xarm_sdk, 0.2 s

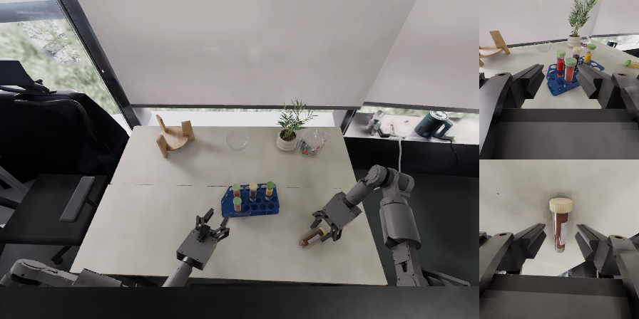R 420 -293 51, -16 27 -95, -86 -50 0, 47. L 451 93 151, 86 -36 -36, -38 -92 0, 52. Base. Camera 108 0 945, 60 2 -80, 0 -100 -2
right.set_servo_cartesian([419.8, -293.1, 50.6, -179.9, 18.4, -59.8])
right.set_gripper_position(540)
left.set_servo_cartesian([450.9, 92.5, 150.8, 179.8, -68.9, -22.3])
left.set_gripper_position(595)
base.move(0.0, 0.0, 0.0)

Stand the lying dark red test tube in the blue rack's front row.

right.set_servo_cartesian([419.7, -293.6, 40.8, -179.6, 18.0, -59.8])
right.set_gripper_position(559)
left.set_servo_cartesian([450.9, 92.6, 151.0, 179.9, -69.0, -22.5])
left.set_gripper_position(599)
base.move(0.0, 0.1, 0.0)
